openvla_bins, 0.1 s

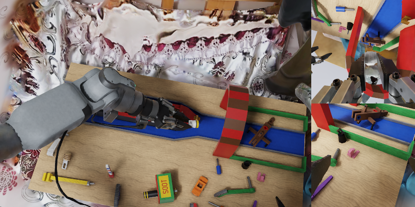R 390 255 1042, -21 -50 84, 97 -22 11, 100. L 96 58 1071, 82 31 49, -7 -78 62, 17. Camera 1290, 0 -40 -92

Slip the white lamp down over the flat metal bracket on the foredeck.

128 128 128 128 128 128 255 127 122 137 137 135 134 0
